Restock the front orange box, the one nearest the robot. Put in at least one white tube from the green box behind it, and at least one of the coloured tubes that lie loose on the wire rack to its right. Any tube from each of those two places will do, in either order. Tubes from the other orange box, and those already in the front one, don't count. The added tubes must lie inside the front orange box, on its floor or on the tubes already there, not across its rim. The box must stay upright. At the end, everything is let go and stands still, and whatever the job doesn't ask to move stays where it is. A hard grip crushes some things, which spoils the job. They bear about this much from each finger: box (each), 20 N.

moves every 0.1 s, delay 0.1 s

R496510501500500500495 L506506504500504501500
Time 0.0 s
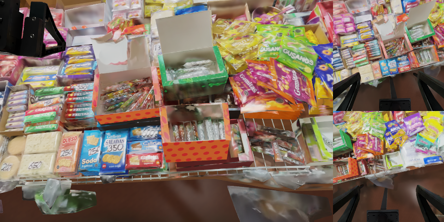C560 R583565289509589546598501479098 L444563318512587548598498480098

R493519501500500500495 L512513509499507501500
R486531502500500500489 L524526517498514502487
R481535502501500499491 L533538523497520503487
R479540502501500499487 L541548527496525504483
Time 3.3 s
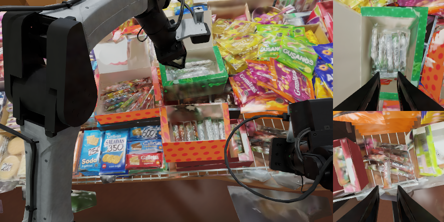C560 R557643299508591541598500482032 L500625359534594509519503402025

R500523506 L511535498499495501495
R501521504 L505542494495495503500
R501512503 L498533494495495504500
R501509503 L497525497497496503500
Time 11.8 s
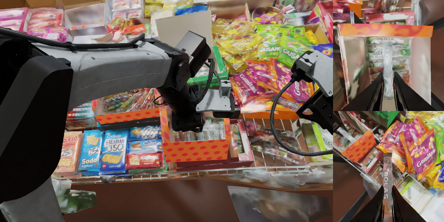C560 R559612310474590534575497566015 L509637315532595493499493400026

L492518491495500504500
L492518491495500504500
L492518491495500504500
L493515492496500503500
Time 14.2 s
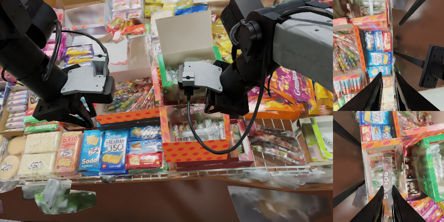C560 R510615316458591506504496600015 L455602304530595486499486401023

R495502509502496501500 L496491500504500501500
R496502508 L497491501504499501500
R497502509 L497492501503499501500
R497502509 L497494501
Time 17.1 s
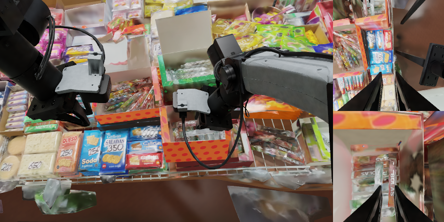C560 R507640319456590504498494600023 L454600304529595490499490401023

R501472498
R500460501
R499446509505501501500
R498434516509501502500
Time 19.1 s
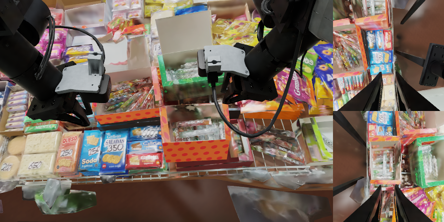C560 R520605316457590504497494600023 L454600304529595490499489401023

hold
hold
hold
hold
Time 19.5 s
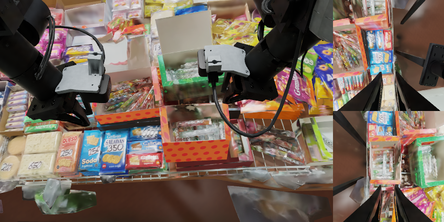C560 R520605316456590504497494600023 L454600304529595490499489401023

hold
hold
hold
hold
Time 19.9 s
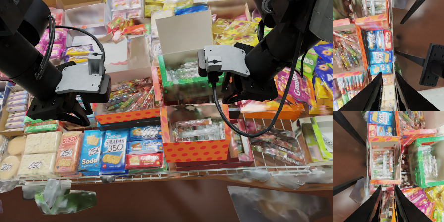C560 R520605316456590504497494600023 L454600304529595490499489401023

hold
hold
hold
hold
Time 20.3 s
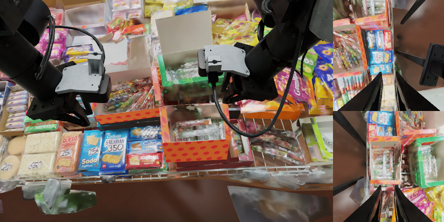C560 R520605316456590504497494600023 L454600304529595490499489401023

done
